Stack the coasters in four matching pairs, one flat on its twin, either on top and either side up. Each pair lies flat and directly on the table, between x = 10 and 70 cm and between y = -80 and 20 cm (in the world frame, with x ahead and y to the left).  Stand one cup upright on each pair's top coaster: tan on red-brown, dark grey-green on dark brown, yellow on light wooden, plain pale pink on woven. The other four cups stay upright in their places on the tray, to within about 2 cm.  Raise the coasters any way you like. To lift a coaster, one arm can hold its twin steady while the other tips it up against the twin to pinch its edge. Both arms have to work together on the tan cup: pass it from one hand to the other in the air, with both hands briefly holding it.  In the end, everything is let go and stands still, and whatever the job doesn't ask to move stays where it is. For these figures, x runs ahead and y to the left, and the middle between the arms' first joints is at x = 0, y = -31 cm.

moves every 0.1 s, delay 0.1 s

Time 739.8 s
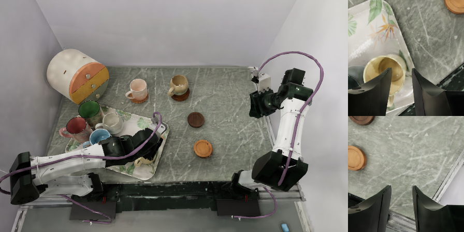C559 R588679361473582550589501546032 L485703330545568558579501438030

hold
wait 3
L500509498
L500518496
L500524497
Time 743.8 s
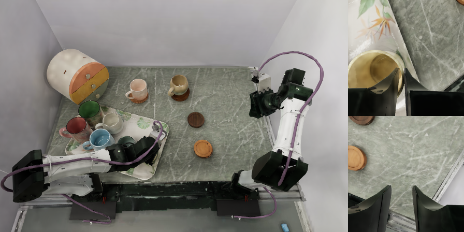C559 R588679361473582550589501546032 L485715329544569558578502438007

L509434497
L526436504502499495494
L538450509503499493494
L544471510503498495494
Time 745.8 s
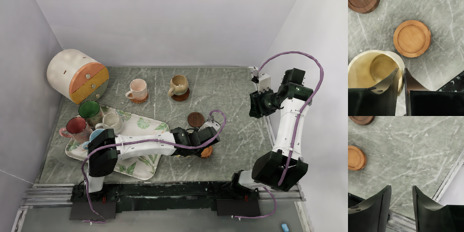C559 R588679361474582550589501546032 L536708335540575553576505435007

L530469510505497491494
L523471509505497491494
L519472508505497491494
L518473508505497490494
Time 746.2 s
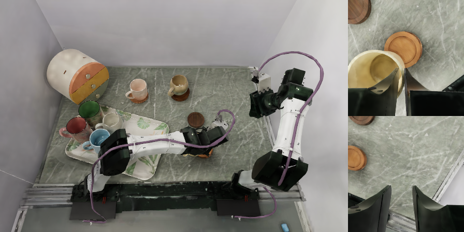C559 R588679361474582550589501546032 L541710336540575553576505435007

L519473508506497490494
L520472509506497490494
L522469509506497489494
L523468510506497488494
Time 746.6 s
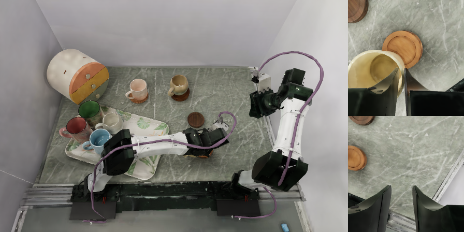C559 R588679361474582550589501546032 L542713336538576553576507435007

L520467509506497488494
L518467509506497488494
L517467508506497488494
L517467508506497488494
L517467508506497489494
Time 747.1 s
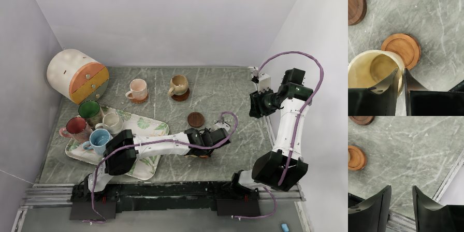C559 R588679361474582550589501546032 L543713336539575553576506436007

L516467508505497489494
L515469508505498489494
L511475506504498491494
L505483504503499495494
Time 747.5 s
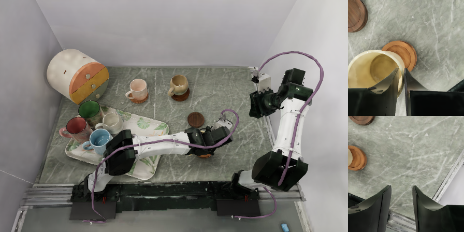C559 R588679361474582550589501546032 L547709338542571556578504437007

L501487501501499497494
L500489500
L500491499
L499493499
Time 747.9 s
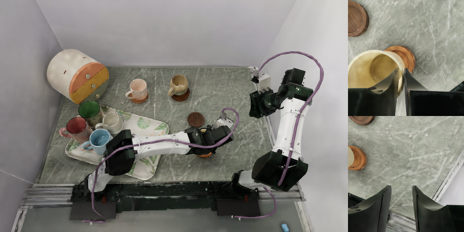C559 R588679361474582550589501546032 L548707339543569558579503438007

L499493499
L499493499
L499494499
L499496499
hold
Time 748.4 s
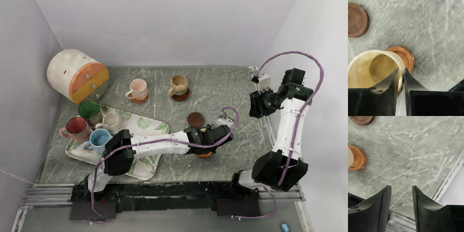C559 R588679361474582550589501546032 L548705339544568558579501438007

L499503499
L499504499
L499504499
L499504499
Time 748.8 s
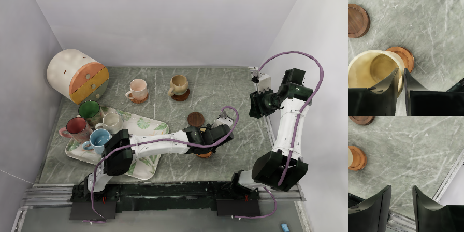C559 R588679361474582550589501546032 L547705339544568558579502438007

L500503499
L500503499
L500503499
L500503499
L500503499
L507504498
L513504497498501499494
L516507497
L516516498
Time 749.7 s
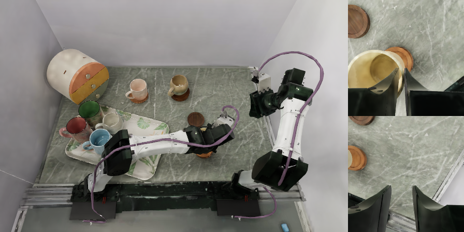C559 R588679361474582550589501546032 L550701338547567558578499438007

L510530499498500503494
L506536499498500504494
L504531499498500503494
L504528500
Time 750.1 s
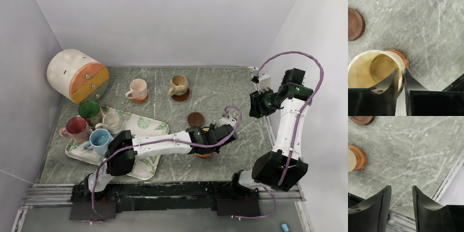C559 R588679361474582550589501546032 L551704338546568557578499438007

L503529500
L502530499499501503494
L501532499499501504494
L501531499499501503494
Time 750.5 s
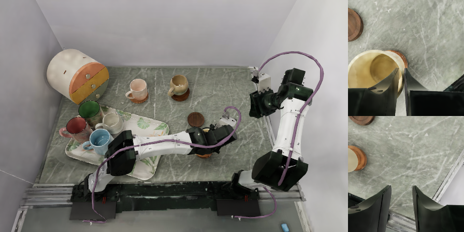C559 R588679361474582550589501546032 L552705338547567557579498438007

L501530500499500503494
L501531499499500504494
L501527499499500504524
L501526500499501503524
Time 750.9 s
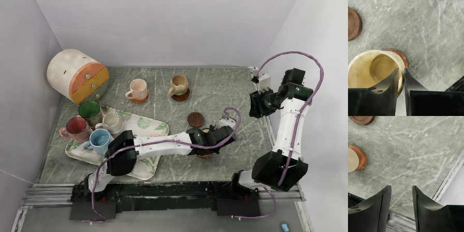C559 R588679361474582550589501546032 L552706338547567557578498438008

L501527500499500503522
L498528499498500505500
L496529499498500506500
L495528498498500507500
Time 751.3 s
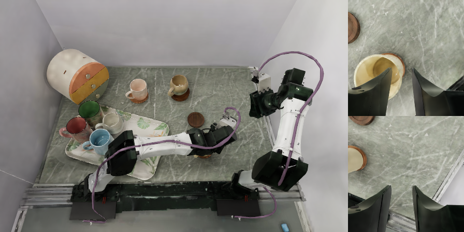C559 R588679361474582550589501546032 L553707338548566558578497438030

L495522498498500506500
L497510499499500503500
L497501499
L498497499
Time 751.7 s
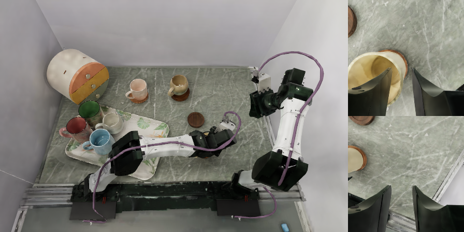C559 R588679361474582550589501546032 L553713338545569557579500438030

L498497499
L499495500
L499495500
L499496500
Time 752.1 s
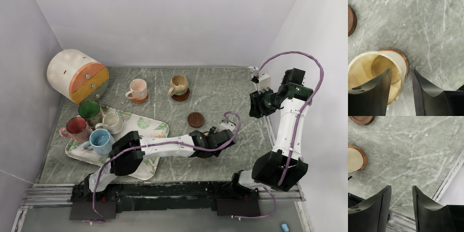C559 R588679361474582550589501546032 L552714338544569557578500438030

L500495500
L500495500
L500495500
L501495500
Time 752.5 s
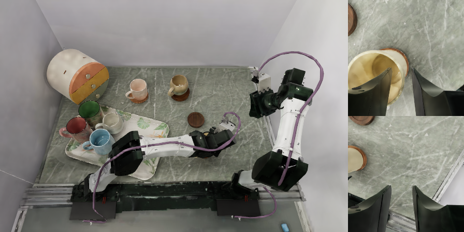C559 R588679361474582550589501546032 L552714338544570557579501438030

L501495500
L501495500
L501477500501500495500
L501460500503500492500
L487448500502501491500
L473443499500501492500
L459459499498502495500
L454477501497502497500
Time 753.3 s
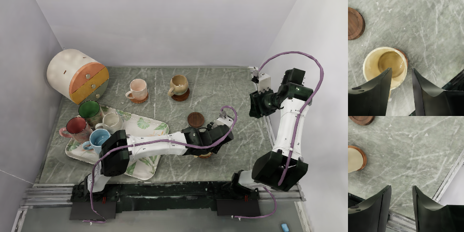C559 R588679361474582550589501546032 L547696336552564557577493437030

L452497502496502500500
L467506505497502501500
L471505505498502499500
L471501503498503497500
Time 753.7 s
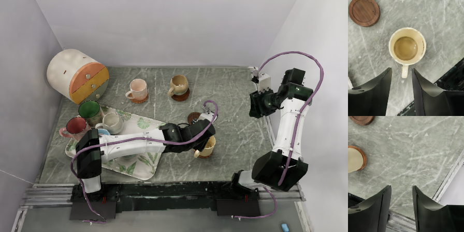C559 R588679361474582550589501546032 L533694335551566555578491438030

L461501503498504497500
L472495505499503497500
L473493505500503496500
L473498504499504496500
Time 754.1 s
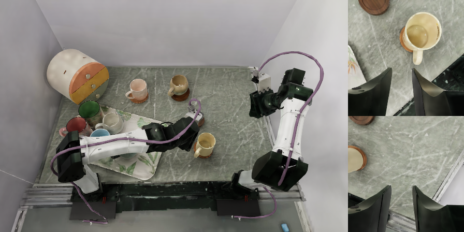C559 R588679361474582550589501546032 L521692335554566553577487438030

L462507502498505498500
L470504504499504499500
L473499504499504497500
L472501502499505497500
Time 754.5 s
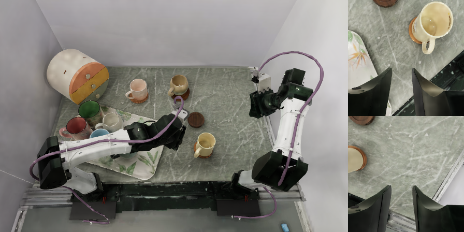C559 R588679361474582550589501546032 L509692335555566551577484438030

L462508501497505499500
L470506503498504499500
L472504501498505499500
L469508498498506500500
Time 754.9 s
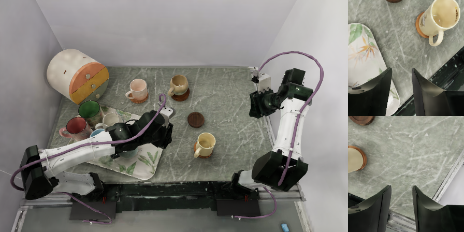C559 R588679361474582550589501546032 L498690336559564550575479438030

L460514498496506501500
L468511499497505502500
L469510497497506501500
L468514495496508501500
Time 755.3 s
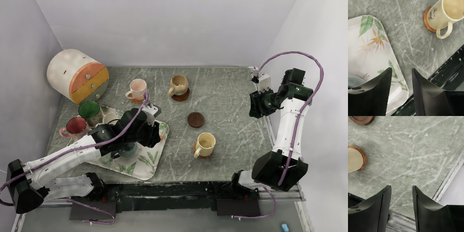C559 R588679361474582550589501546032 L486690336561563549575476438030

L460519495495508502500
L468515496496507502500
L473515494496509501500
L475520493495509501500
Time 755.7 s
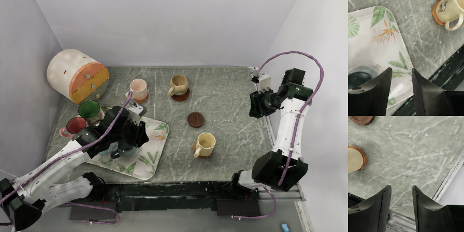C559 R588679361474582550589501546032 L475692336561563548575474439030

L473523493494509501500
L475520494495508500500
L487515493496509500500
L495518493497509500500
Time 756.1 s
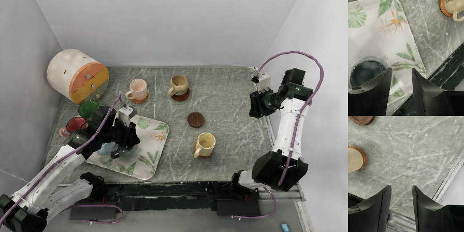C559 R588679361474582550589501546032 L465695336562564545574471439030

L499520494497509500500
L500521495497507500500
L501517498499506500500
L502514501500505499500
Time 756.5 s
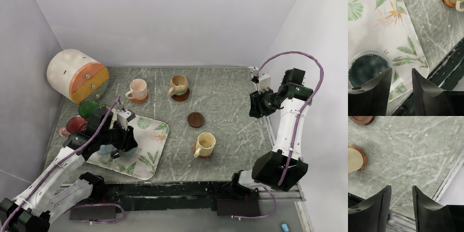C559 R588679361474582550589501546032 L464700333563566541572470437030

L502512503501504499500
L502512504501504499500
L502511504501504499500
L503508504501504498500
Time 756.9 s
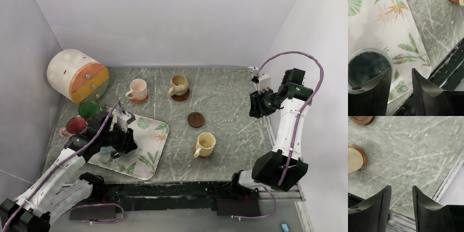C559 R588679361474582550589501546032 L463703333563566540572470437030

L503505504501504498500
L504503504501504498500
L504502504501504499500
L504503504500504499500
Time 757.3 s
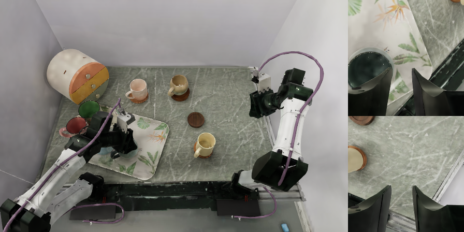C559 R588679361474582550589501546032 L463704333563566540571470437030

L504503504500503499500
L503503503500503499500
L502503502
L501503501
